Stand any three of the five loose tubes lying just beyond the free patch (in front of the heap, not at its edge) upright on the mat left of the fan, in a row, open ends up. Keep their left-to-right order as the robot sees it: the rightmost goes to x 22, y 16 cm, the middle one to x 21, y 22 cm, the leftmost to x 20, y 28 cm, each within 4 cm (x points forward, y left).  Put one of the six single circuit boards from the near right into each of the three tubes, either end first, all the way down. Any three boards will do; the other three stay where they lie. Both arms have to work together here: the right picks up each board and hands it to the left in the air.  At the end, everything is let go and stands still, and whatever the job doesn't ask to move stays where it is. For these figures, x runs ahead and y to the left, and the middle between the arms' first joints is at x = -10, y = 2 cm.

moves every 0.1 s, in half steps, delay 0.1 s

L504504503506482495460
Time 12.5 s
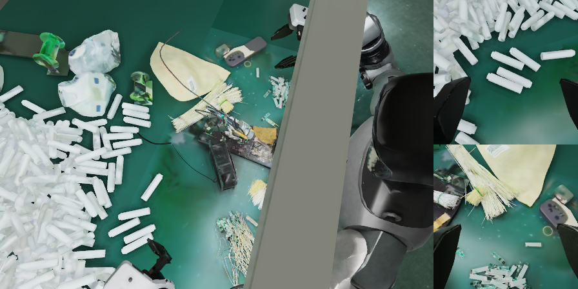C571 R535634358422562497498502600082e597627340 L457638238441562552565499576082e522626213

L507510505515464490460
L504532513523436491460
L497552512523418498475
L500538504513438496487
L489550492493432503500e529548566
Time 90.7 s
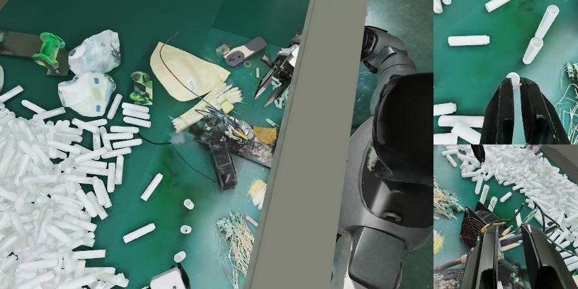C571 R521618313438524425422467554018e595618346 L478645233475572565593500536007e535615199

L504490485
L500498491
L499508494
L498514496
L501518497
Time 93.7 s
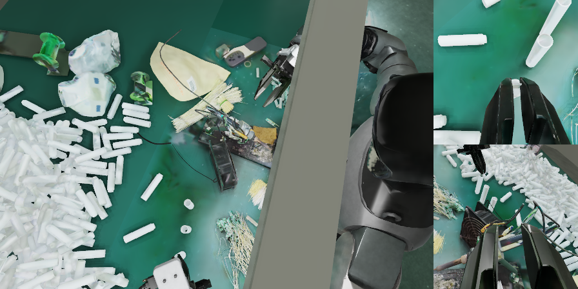C571 R521618313438524425422467554018e595618346 L476654237475571566593500536007e534621201

L501508497
hold
hold
hold
L500502500500500500523
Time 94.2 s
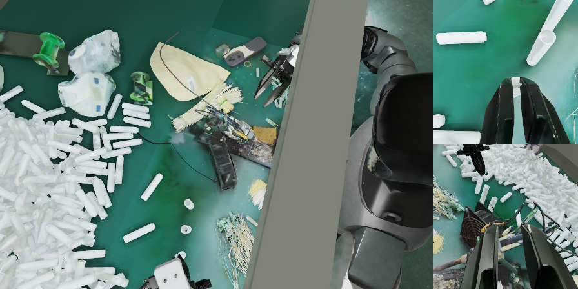C571 R521618313438524425422467554018e595618346 L476656237475571566593500536007e534621201

L500500500500500500523
L500500500500500500518
hold
hold
hold
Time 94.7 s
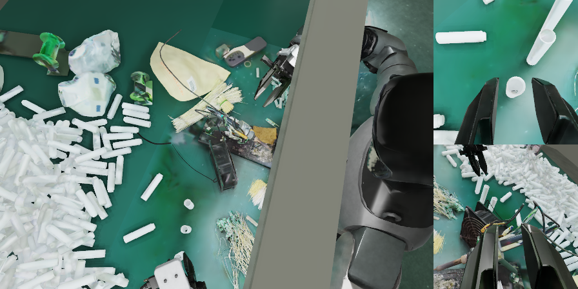C571 R521618313438524425422467554018e595618346 L476656237475571566593500536029e534621201

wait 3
L502484495
L505470491
L508448479
L512434474
L515428462
L516426459
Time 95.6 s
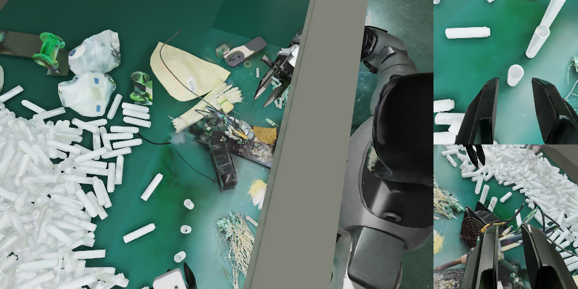C571 R521618313438524425422467554018e595618346 L478649231475573564593500536029e535617199

L509446473505502502500
L500466491506500504500
L498486501
L499492503
L501496502
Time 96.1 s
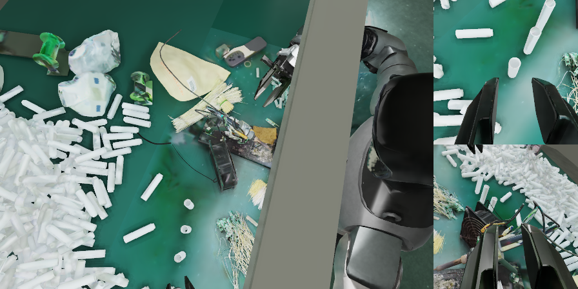C571 R521618313438524425422467554018e595618346 L480641227475572565593501536029e537613197

L501496502
hold
hold
hold
hold
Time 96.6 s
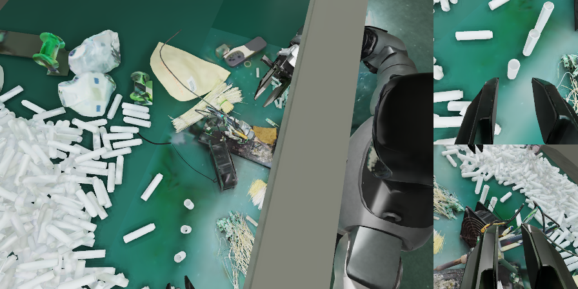C571 R521618313438524425422467554018e595618346 L480641227475571566593500536029e537613197

hold
hold
hold
hold
hold
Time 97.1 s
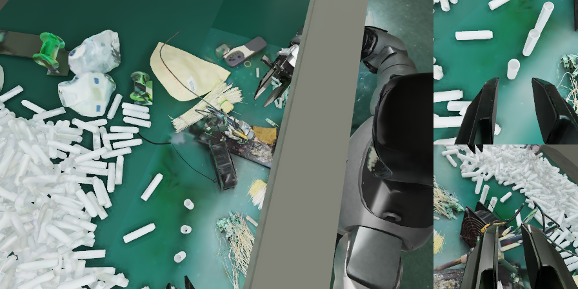C571 R521618313438524425422467554018e595618346 L480641227475571566593500536029e537613197

hold
hold
hold
hold
hold
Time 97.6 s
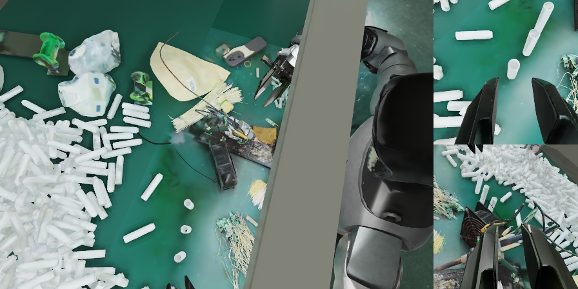C571 R521618313438524425422467554018e595618346 L480641227475571566593500536029e537613197

done
